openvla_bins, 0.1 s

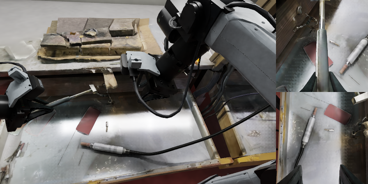R 7 1 401, -58 54 61, -18 -81 55, 44. L -262 45 430, 55 10 83, 57 69 -45, 13. Camera 622, 10 -58 -81

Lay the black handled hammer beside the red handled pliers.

128 128 128 128 128 128 116 119 124 125 129 123 121 0
